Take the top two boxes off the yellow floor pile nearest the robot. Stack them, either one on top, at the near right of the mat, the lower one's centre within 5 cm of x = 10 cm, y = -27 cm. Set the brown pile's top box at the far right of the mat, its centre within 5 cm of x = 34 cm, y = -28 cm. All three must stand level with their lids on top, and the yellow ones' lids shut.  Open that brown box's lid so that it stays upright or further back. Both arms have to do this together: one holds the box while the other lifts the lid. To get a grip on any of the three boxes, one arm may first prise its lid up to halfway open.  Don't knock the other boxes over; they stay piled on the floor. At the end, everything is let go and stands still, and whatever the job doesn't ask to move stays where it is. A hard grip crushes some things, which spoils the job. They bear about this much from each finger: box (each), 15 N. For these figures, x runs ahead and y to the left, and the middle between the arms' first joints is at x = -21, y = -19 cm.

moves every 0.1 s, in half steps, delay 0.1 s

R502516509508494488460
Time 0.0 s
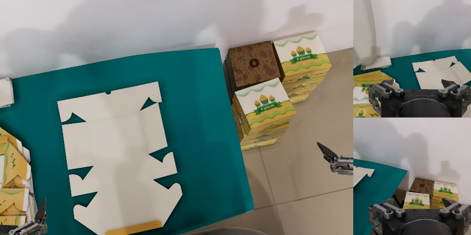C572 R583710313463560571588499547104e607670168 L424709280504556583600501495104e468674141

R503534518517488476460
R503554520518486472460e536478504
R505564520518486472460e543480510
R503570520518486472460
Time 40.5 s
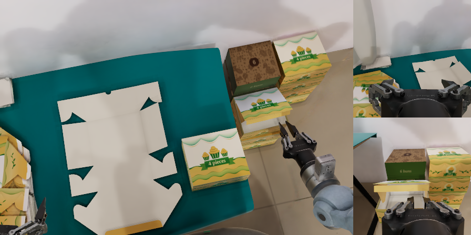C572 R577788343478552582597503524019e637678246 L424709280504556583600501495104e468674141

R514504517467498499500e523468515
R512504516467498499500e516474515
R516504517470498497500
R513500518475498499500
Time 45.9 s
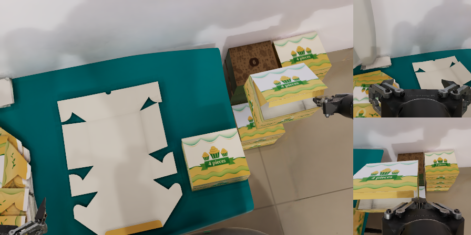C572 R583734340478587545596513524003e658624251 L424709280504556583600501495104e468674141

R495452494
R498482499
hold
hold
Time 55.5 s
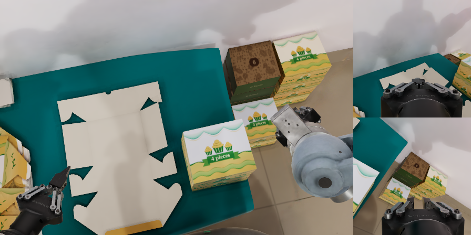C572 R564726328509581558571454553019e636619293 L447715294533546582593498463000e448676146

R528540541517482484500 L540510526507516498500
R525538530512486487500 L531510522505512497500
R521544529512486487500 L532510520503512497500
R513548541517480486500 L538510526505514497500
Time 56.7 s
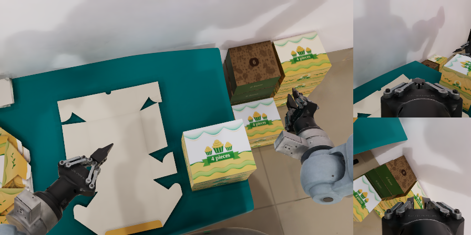C572 R573749350501555584535421551019e626635300 L468720308557537574579500439000e436687162

R513548543518480487500e487554496 L519508514504516499500
R520546533514486487500 L513506512504512499500
R517544536514486487500 L504502507
R511552541517482486500
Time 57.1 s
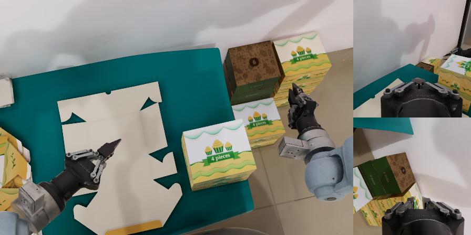C572 R575758357495545589522413545019e622644300 L472722310563534570574501433000e434689167

R515546534515486485500e484552489
R513540527514488487500e492552483
R508540521513488491500
R505538518511490491500
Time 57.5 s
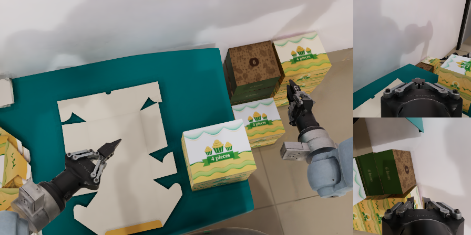C572 R576766363488536592510408538019e618653299 L472722310563534570574501433000e434689168

R504530516509492492500
R503522511508492494500e496530484
R504518509508492494500e501530482
R507518506508494494500
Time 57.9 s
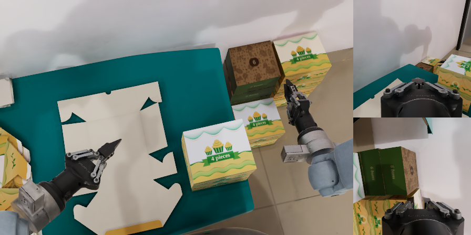C572 R576772366483531594502405532019e614661298 L472722310563534570574501433000e434689168

R503514505508494494500
R497512503506494493500
R499512504506494493500
R499512502506494495500e503522482
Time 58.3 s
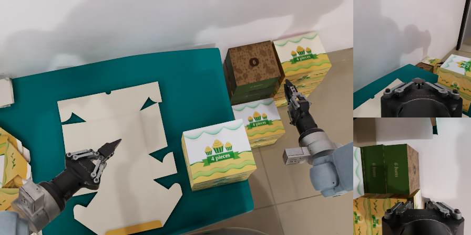C572 R576774367480527594497404527019e613665296 L472722310563534570574501433000e434689168

R499512502506494495500e506522481
R510506503
R506502502
hold
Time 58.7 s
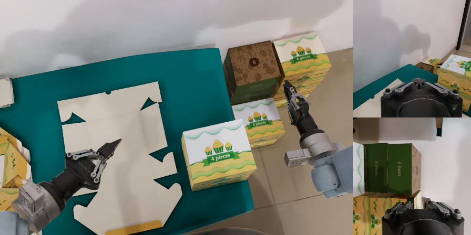C572 R576776367477525594493403524019e613668294 L472722310563534570574501433000e434689168

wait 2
R479508502
R460514503
R445518503
R451518505500498500500
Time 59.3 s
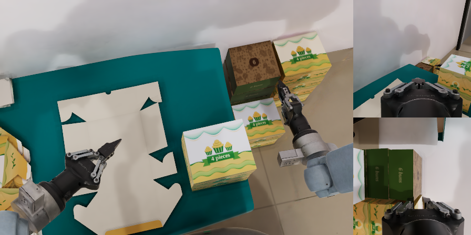C572 R571778368477525594493403524019e610671294 L472722310563534570574501433000e434689168

R453518505e485526487
R456516508e487526486
R477510506
R487504511
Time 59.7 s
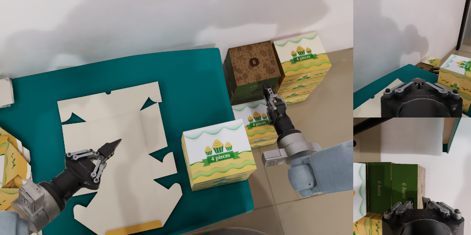C572 R562781369476525594493403524019e606675292 L472722310563534570574501433000e434689168

R497502516
R493500517
R496496515
R499492512
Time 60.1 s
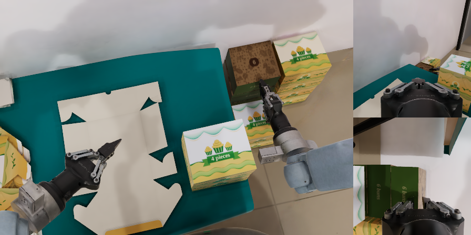C572 R560782371476525594493403524019e605676293 L472722310563534570574501433000e434689168

R500490508
R501490504
R503490503e516494496
R503490503e516496496
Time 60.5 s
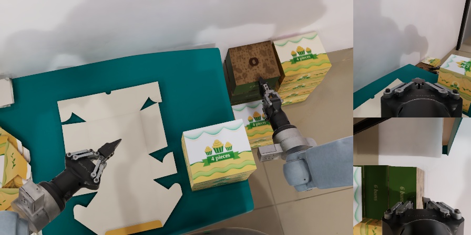C572 R560781372476525594493403524019e605675293 L472722310563534570574501433000e434689168

R503490503
R503490503
R503490503
R501490502
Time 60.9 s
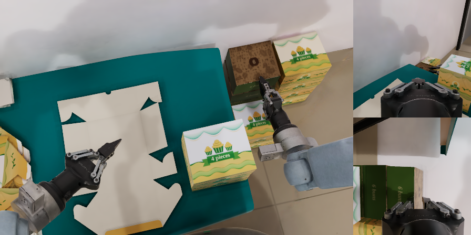C572 R560779372476525594493403524019e607674293 L472722310563534570574501433000e434689168

R501490502
R500492506
R502496509
R502488509
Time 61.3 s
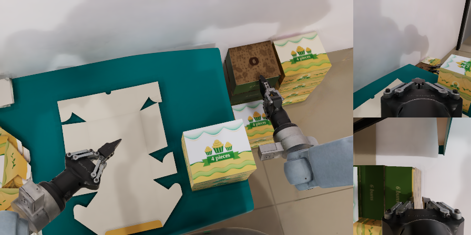C572 R560778372476525594493403524019e607673293 L472722310563534570574501433000e434689168

R500480508
R501484504
R501492502
R501496502
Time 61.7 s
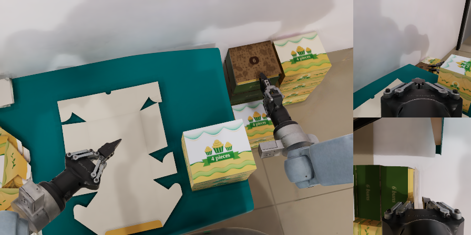C572 R559776373477525594493403524019e608671294 L472722310563534570574501433000e434689168

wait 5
R501488504
R500476506
R497466510
R495464511
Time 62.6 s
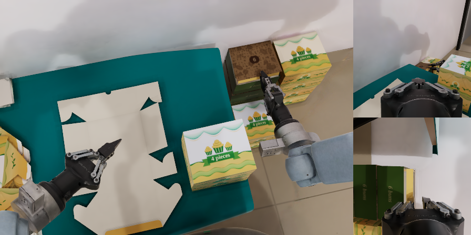C572 R559773373476525594493403524019e610669295 L472722310563534570574501433000e434689168

R494464515
R491462516
R491464518
R491468518
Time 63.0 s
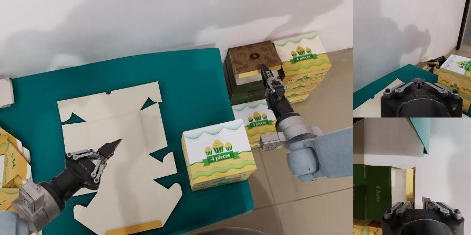C572 R559766376477525594493403524019e613664297 L472722310563534570574501433000e434689168

R495484511e511492499
R494494505e507500496
hold
R498502499
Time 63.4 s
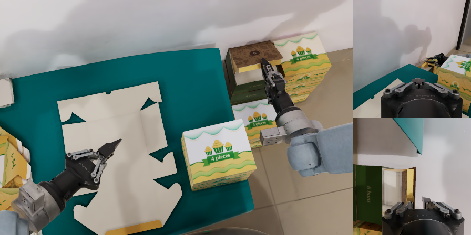C572 R558763378477524594493403523019e615662297 L472722310563534570574501433000e434689168

R498504499
R496504499
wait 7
R500506492
R501510484
R522520467
R542526454
R539522465
